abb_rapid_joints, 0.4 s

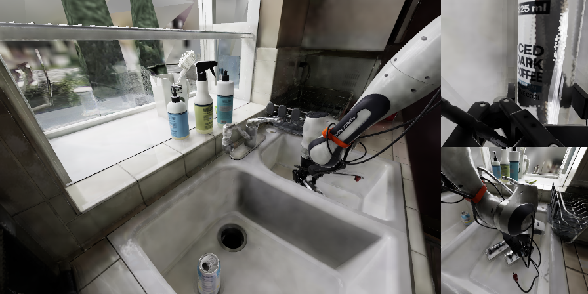R joints -15 26 -8 -131 -11 153 24, 464 -214 -170, -9 -10 -99, 59 80 -14, 63. Camera 343 493 400, 58 -62 -52, -73 -69 0
MoveAbsJ [-15.0,25.6,-7.9,-131.0,-11.1,153.2,24.1], vmax, fine, tool0;
g_MoveTo 62.8;

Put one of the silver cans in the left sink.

MoveAbsJ [-15.1,24.7,-7.8,-130.9,-11.2,152.3,23.6], vmax, fine, tool0;
g_MoveTo 53.0;
